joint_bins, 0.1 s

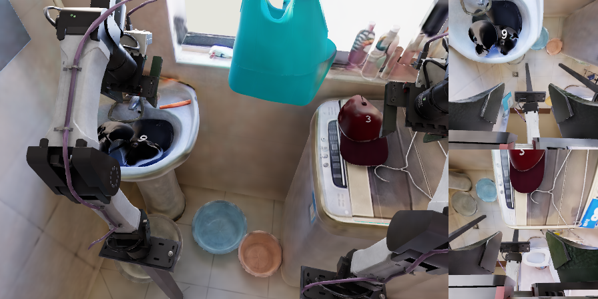R joints -10 85 111 -88 -4 -11, 271 -315 801, 48 -1 -88, 2 -100 2, 87. L joints 10 86 110 -88 5 9, 274 309 789, 44 -1 -90, -1 -100 1, 87. Camera -200 -7 1288, 58 12 -80, 19 -98 0

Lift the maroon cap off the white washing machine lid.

138 137 121 144 139 133 255 128 128 128 128 128 128 255
